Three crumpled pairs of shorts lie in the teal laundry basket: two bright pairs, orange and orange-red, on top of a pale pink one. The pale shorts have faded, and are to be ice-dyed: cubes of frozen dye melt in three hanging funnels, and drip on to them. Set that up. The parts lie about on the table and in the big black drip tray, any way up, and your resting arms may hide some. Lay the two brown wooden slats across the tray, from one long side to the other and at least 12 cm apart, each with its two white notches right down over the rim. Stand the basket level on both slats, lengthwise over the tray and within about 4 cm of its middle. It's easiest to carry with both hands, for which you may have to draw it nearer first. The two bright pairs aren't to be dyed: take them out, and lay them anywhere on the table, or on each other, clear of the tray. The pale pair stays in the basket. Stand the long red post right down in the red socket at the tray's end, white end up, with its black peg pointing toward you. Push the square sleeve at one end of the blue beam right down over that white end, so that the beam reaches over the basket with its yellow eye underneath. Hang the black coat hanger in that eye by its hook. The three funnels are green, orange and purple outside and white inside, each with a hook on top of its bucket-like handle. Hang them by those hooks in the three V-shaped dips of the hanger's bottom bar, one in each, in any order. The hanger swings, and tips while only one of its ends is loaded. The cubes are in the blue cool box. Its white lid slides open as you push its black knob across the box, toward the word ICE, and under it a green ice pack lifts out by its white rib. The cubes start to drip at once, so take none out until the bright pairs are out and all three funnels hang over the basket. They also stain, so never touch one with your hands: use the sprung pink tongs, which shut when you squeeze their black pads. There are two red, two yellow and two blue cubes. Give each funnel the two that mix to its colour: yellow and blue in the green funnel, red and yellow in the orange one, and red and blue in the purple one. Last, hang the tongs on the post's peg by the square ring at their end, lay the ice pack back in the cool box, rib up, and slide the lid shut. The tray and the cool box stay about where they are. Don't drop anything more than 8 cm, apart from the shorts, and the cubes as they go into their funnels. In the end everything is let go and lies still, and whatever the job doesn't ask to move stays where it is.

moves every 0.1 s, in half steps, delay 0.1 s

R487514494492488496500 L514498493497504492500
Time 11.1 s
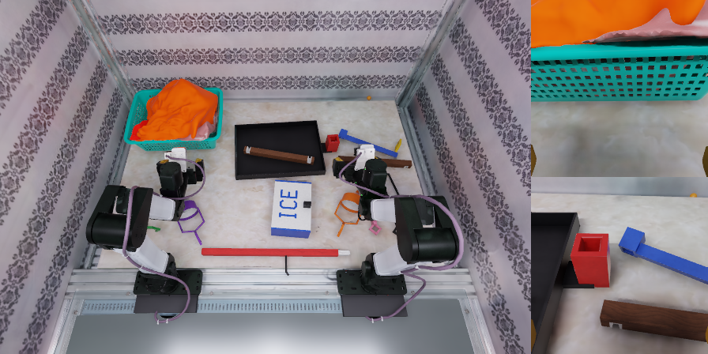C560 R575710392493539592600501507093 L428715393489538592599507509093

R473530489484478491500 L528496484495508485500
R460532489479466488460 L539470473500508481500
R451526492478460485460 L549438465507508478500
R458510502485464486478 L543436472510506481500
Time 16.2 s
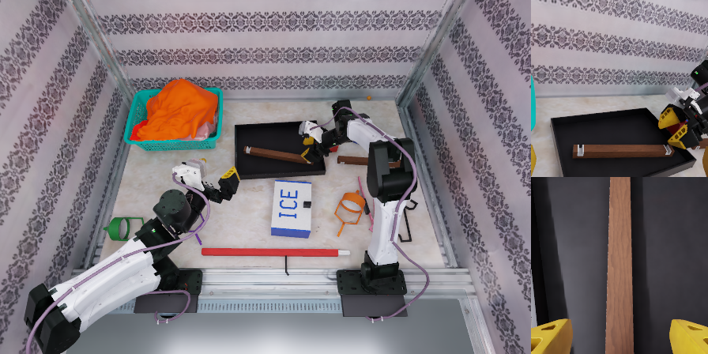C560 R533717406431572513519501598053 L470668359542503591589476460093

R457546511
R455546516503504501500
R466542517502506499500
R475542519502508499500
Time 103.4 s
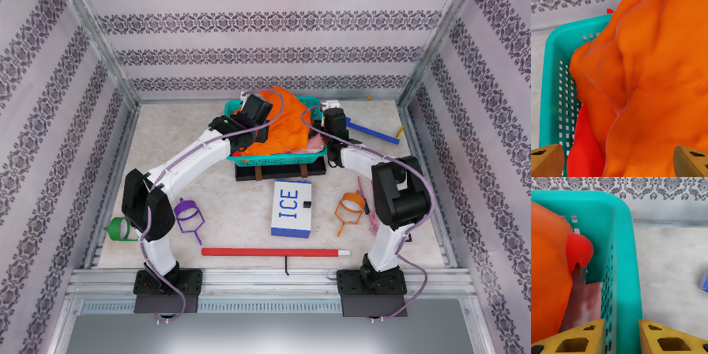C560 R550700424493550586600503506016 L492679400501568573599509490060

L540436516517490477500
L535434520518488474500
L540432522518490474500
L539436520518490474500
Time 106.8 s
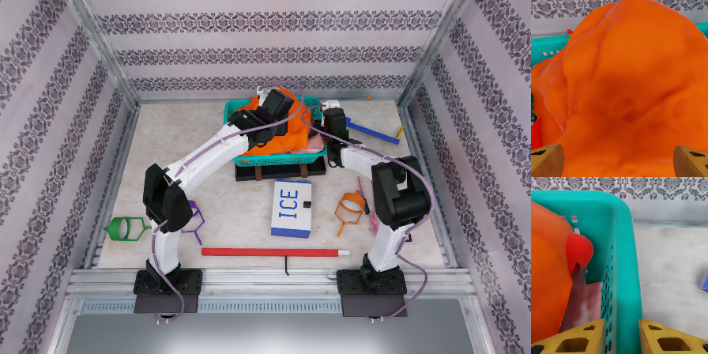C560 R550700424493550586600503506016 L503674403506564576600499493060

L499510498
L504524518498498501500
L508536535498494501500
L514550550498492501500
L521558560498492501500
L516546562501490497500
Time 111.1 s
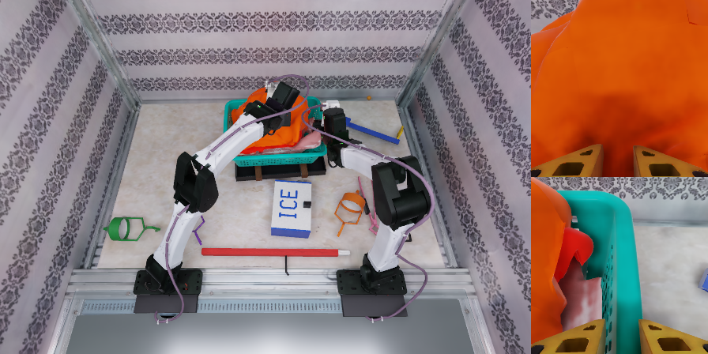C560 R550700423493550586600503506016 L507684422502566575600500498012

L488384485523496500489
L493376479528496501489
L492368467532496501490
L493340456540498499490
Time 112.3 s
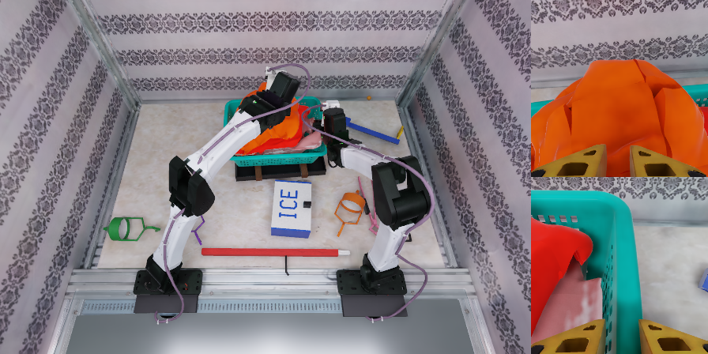C560 R550700423493550586600503506016 L506668421498553585600507498011

L497358461530498483490
L493344456537498485490
L495352455535500485490
L495354455533500484490
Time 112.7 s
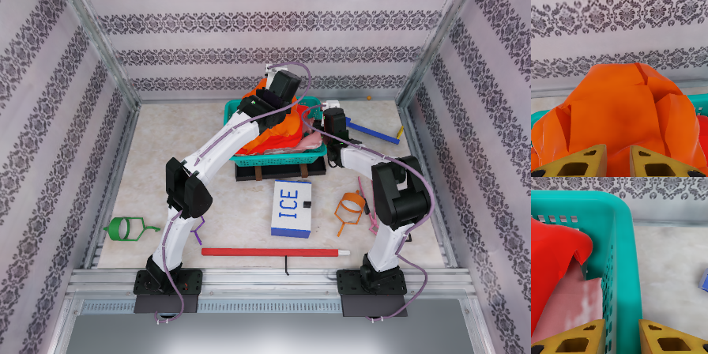C560 R550700423493550586600503506016 L506663420498548588600507498011

L493362458530500483490
L491340452536498483490
L491346452536500483490
L491350452534500482490
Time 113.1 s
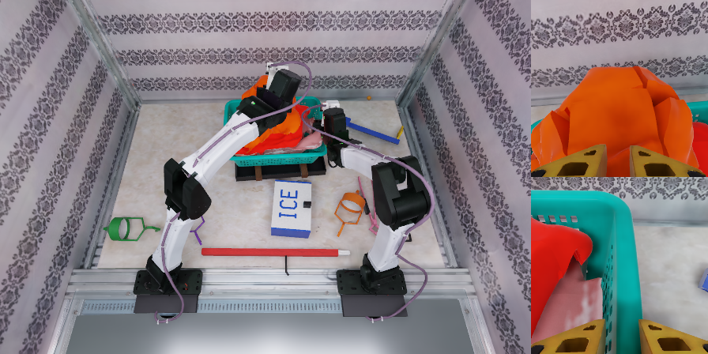C560 R550700423493550586600503506016 L507659420498544590600508498011

L490360453529500481490
L490348453534498482490
L490358453532498482490
L490360453530500483490
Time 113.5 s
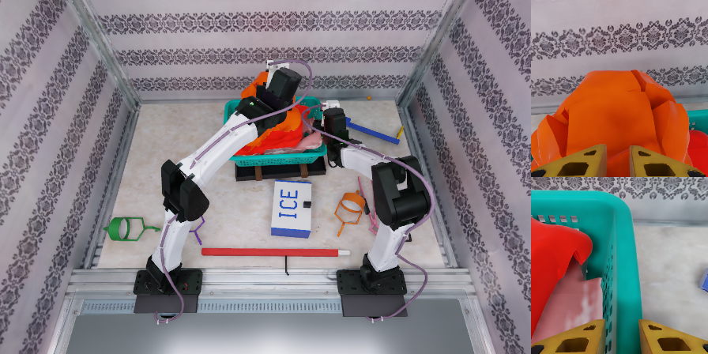C560 R550700423493550586600503506016 L507656419499541591600508498011

L490364453527500482490
L486350450534498482490
L486354450532498482490
L487356452532500482490
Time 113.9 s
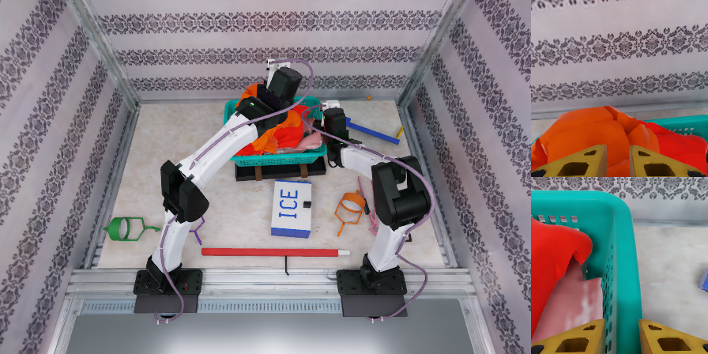C560 R550700423493550586600503506016 L508653419499538593600508498011

L485366452527500482490
L482374455526498482490
L482382455524498483490
L482382455524498483490
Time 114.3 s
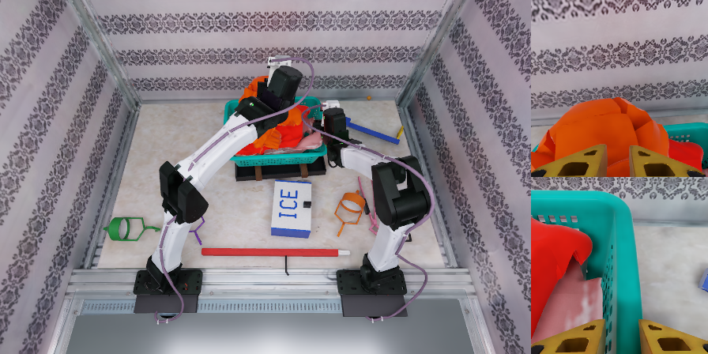C560 R550700423493550586600503506016 L508650418499535594600507498011

L483388459522500484491
L483406466518500485491
L484436478511498490491
L488472491505498496491
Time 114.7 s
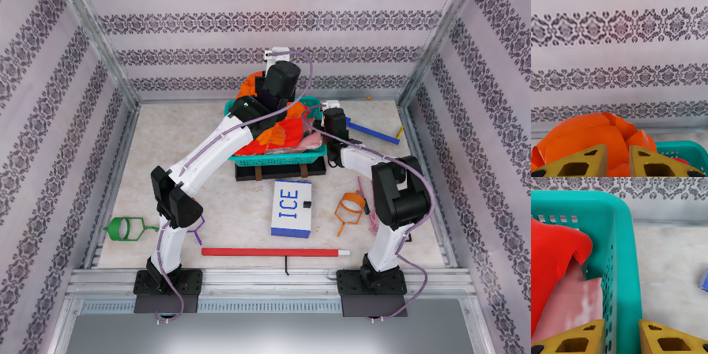C560 R550700423493550586600503506016 L506635413501525597600500499011

hold
L506514504
L506514504
L505514502
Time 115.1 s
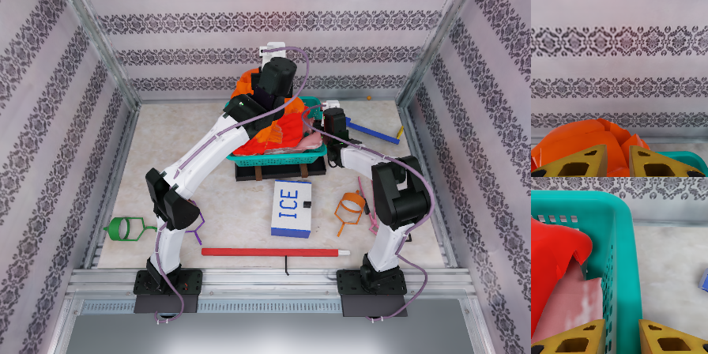C560 R550700423493550586600503506016 L505634412500524597600499500011

L505514502
L505514502
L505514502
L505514502
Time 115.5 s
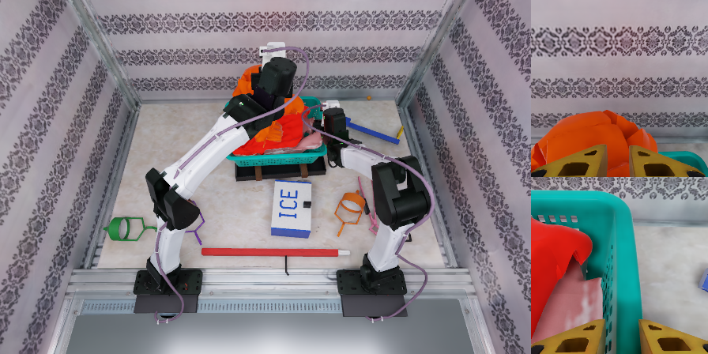C560 R550700423493550586600503506016 L505634412500524597600499500011

L505514502
L505512502
L505512502
L505512502
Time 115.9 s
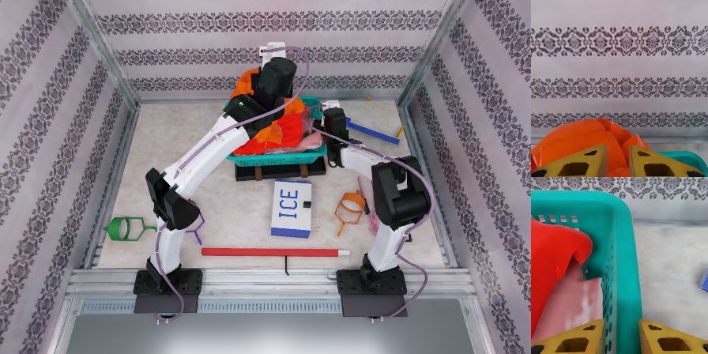C560 R550700423493550586600503506016 L505634412501524597600499500010

L503512503
L503512503
L503510503
L501510504
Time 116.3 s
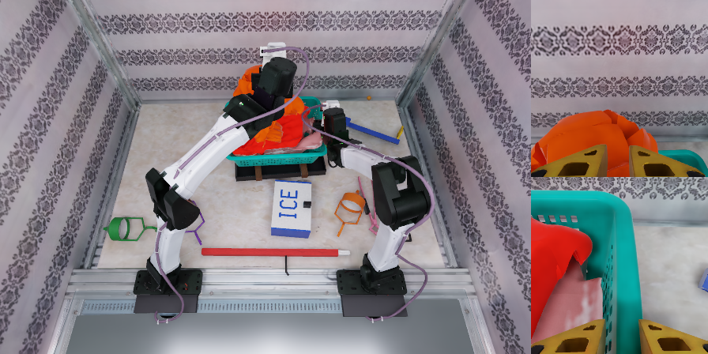C560 R550700423493550586600503506016 L506634412501525597600499499010

L501508504
hold
hold
hold
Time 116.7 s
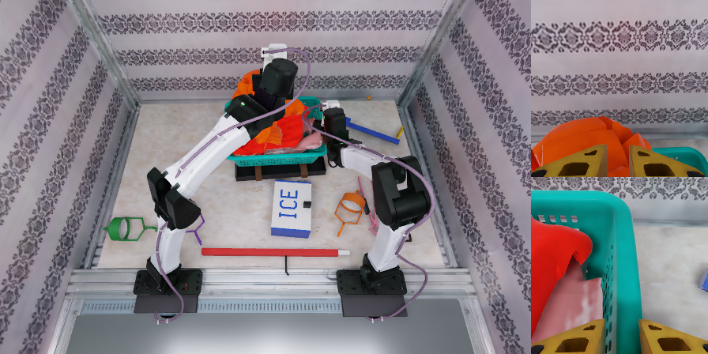C560 R550700423493550586600503506016 L506636413501526597600500499010

hold
hold
hold
hold
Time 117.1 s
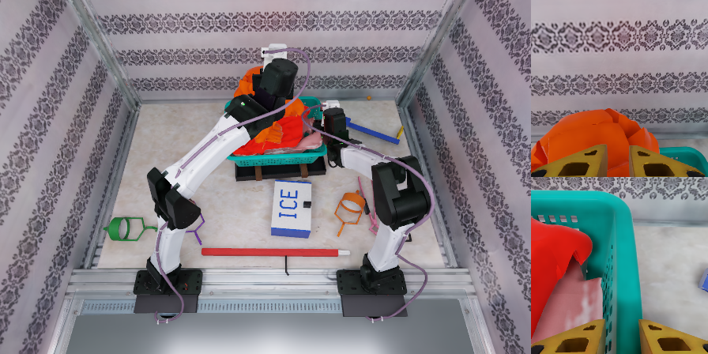C560 R550700423493550586600503506016 L506636413501526597600500499010

hold
hold
hold
hold
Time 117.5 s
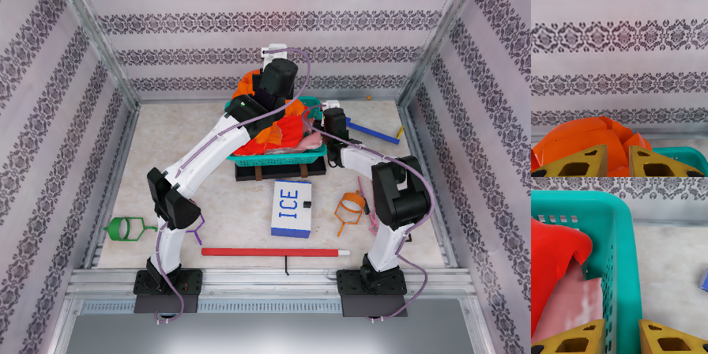C560 R550700423493550586600503506016 L506636413501526597600500499010

hold
hold
hold
hold
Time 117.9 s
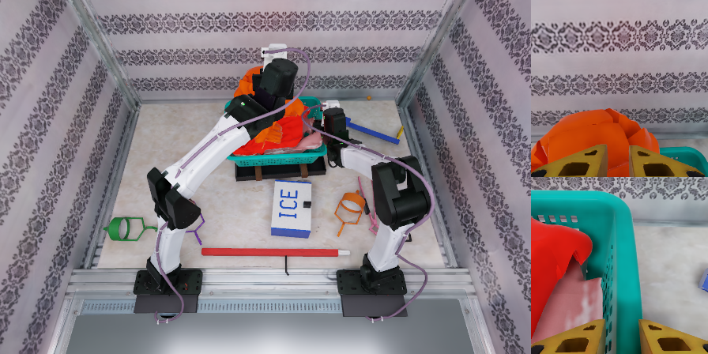C560 R550700423493550586600503506016 L506636413501526597600500499010

hold
hold
hold
hold
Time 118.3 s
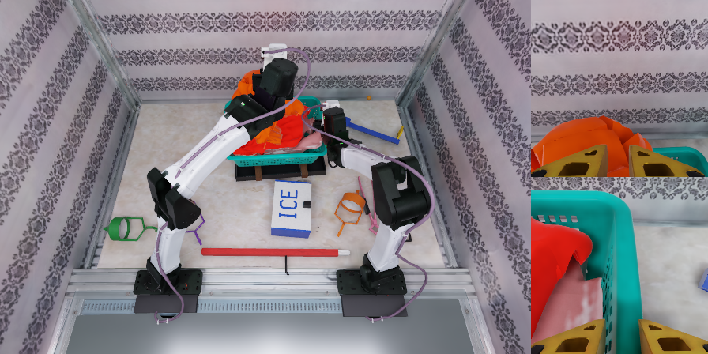C560 R550700423493550586600503506016 L506636413501526597600500499010

hold
hold
hold
hold
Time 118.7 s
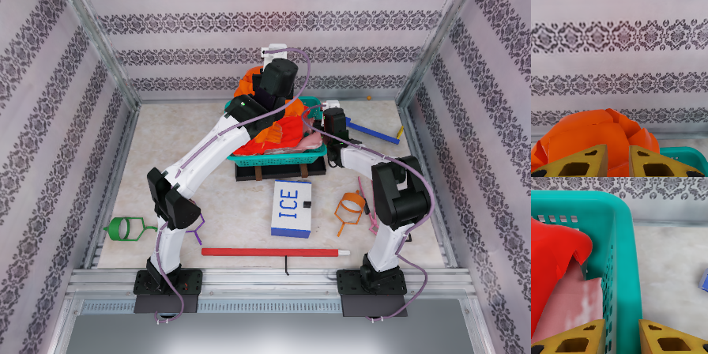C560 R550700423493550586600503506016 L506636413501526597600500499010

hold
hold
hold
hold
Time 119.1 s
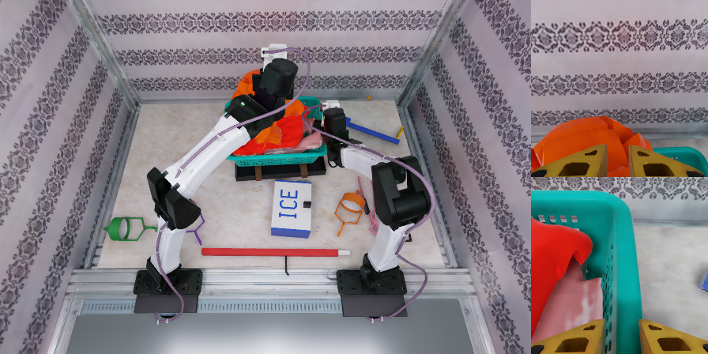C560 R550700423493550586600503506016 L506636413501526597600500499010

hold
hold
hold
hold
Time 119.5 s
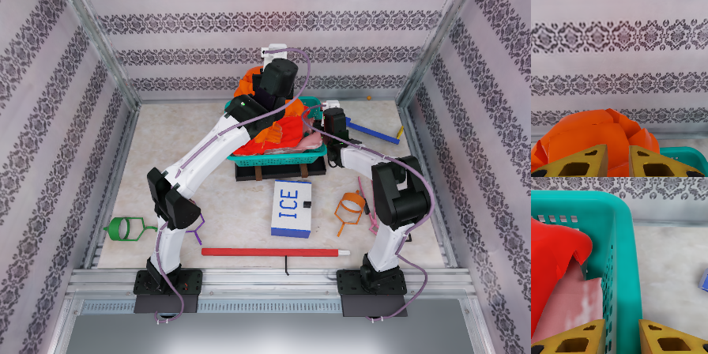C560 R550700423493550586600503506016 L506636413501526597600500499010

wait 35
L485506499496506499491
L468516501489512500491
L443522501485512501491
L411504500485510501492
L400476493490506497492
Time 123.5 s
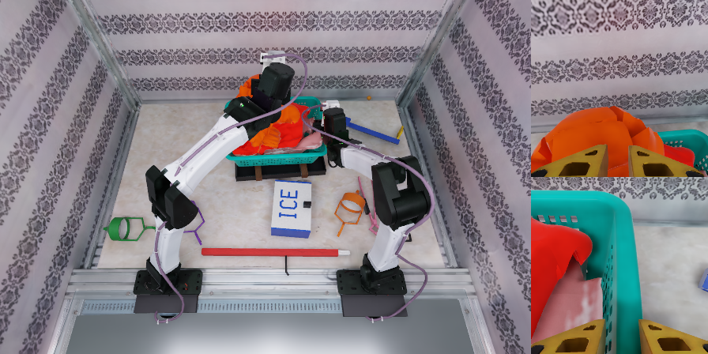C560 R550700423493550586600503506016 L502645416503535594600504495010

L397464486492506496492
L402474482490508497492
L409492482487508500492
L408506486484508502492
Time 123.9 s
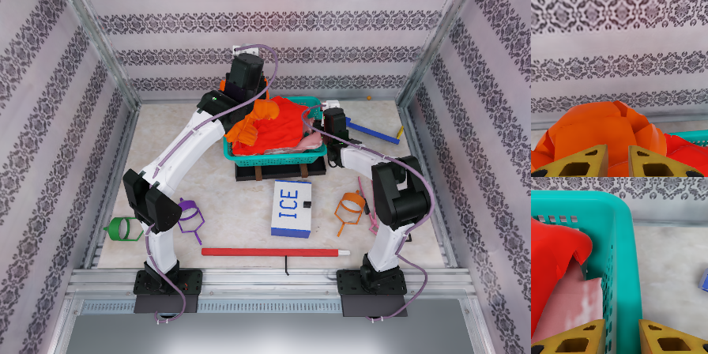C560 R550700423493550586600503506016 L486641417504537593600501495010

L410510485484508502492
L414508484484510502492
L410504481484510502492
L410498479485510501492
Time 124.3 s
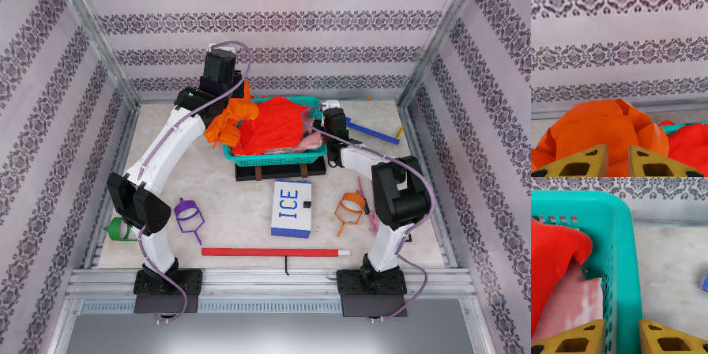C560 R550700423493550586600503506016 L473645419503544590600502495010

L414498478487508498492
L415500477485508499492
L417502476485510499492
L419504476485510499492
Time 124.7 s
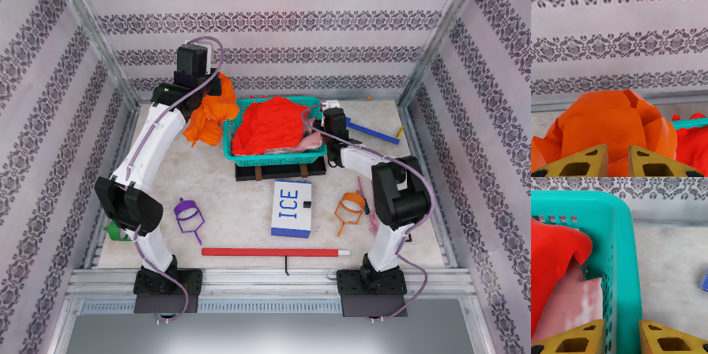C560 R550700423493550586600503506016 L458646421503549587600502496010

L419498476487510498492
L421494475487510498492
L425490474489510498492
L426484477490510497492
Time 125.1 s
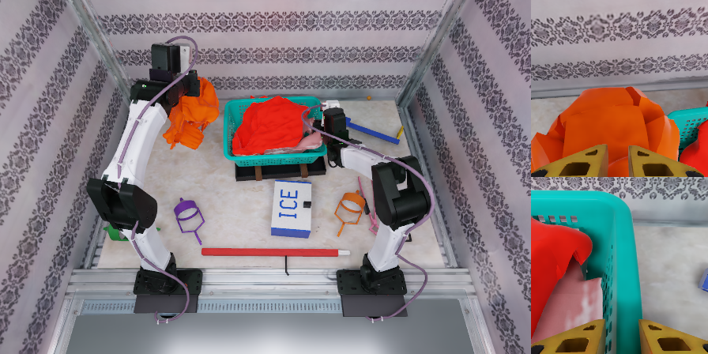C560 R550700423493550586600503506016 L441651421502557582600503496010

L426482482490508497492
L427486486490508495492
L430494500492508496492
L433508513495508498492
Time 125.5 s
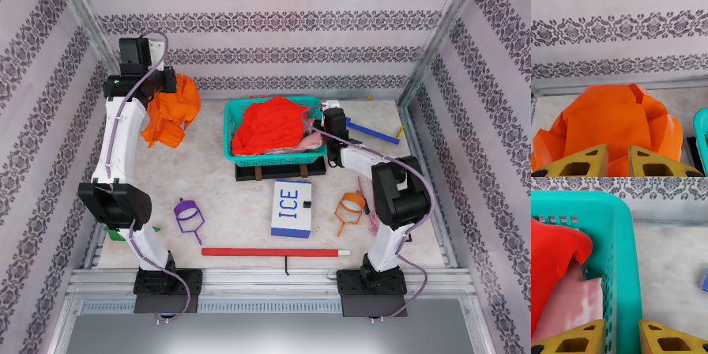C560 R550700423493550586600503506016 L426646421501557582600502497010

L439514520497508499492
L442526521499506498492
L444532522503502497492
L455528522506502498492
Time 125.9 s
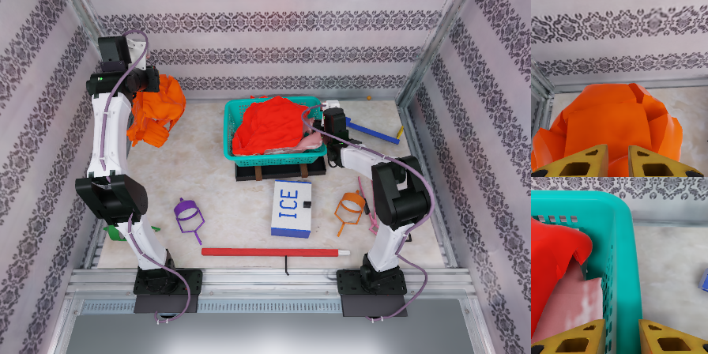C560 R550700423493550586600503506016 L414650424499559581600503499010

L469550521
L483568519503502497492
L490572514
L496562508505502496492
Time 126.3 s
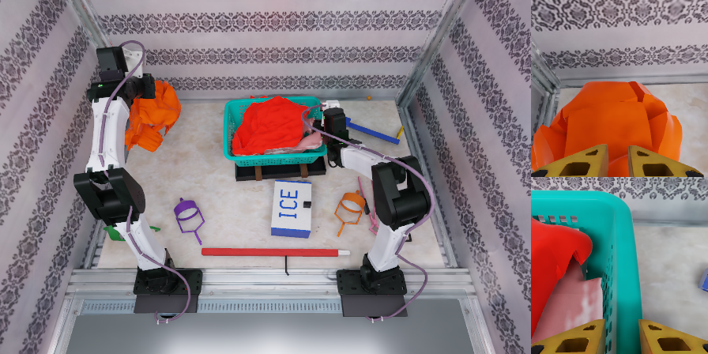C560 R550700423493550586600503506016 L410662426498562579600503500010

L498544505511502496492
L499540504512502498492
L502538499511502496492
L503532497511502496492
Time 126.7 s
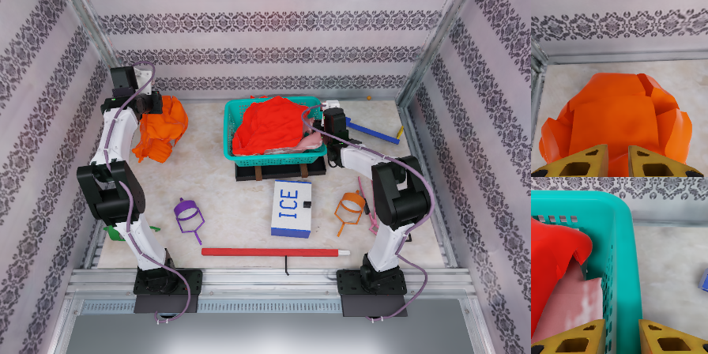C560 R550700423493550586600503506016 L410679426499566575600502500009

L503528497509502497492
L503530497509502497492
L503538497508502497492
L504554494505502496492
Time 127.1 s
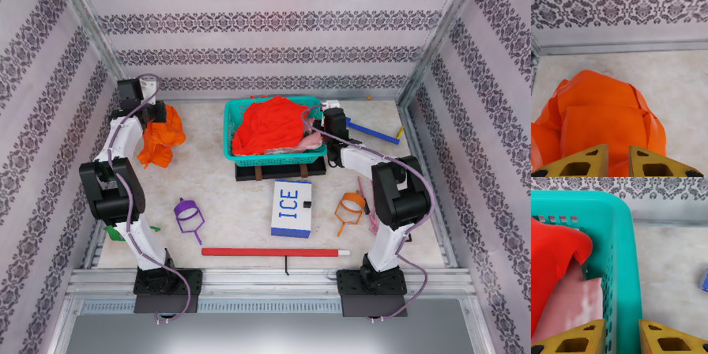C560 R550700423493550586600503506016 L409689427499565576600502500009

L504562492
L505566496501502496492
L504568499
L504556499
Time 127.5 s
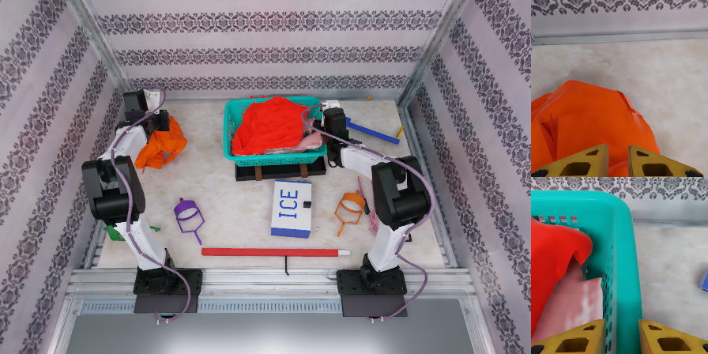C560 R550700423493550586600503506016 L409696426499564577600503500009

L505568496495502493492
L504572494494502494492
L506574492494502494492
L507566489492502494492
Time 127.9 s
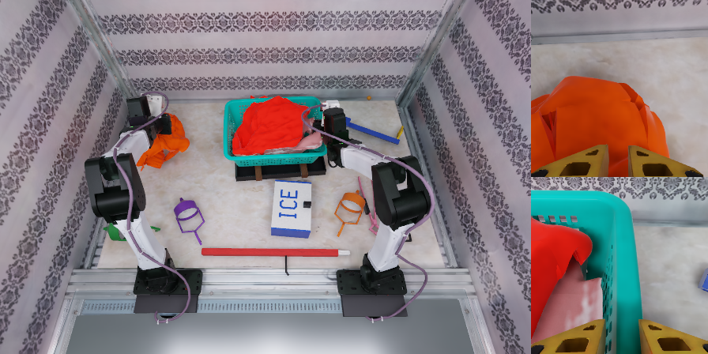C560 R550700423493550586600503506016 L409701427498562579600503500009

L507564489491502493492
L506562487489502493492
L506562487489502493492
L507564485489502493492
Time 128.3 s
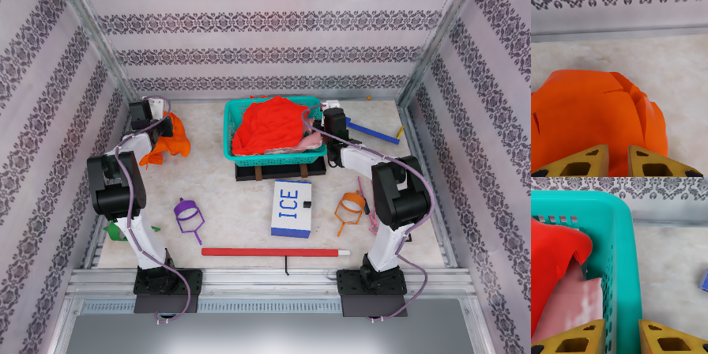C560 R550700423493550586600503506016 L409705428498561579600503500009

L507564483489502493492
L507566483487502494492
L508570480485502493492
L507570478485502493492
